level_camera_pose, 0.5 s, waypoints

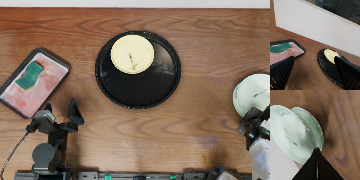R 423 826 176, 32 83 46, -48 56 -68, 2. L -240 700 194, -5 9 99, 94 -33 7, 92. Camera 885, 0 94 33, 100 0 0
R606706294532583546452556432002 L440675298495509599594467507092

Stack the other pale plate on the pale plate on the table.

R606709294529586542450551430000
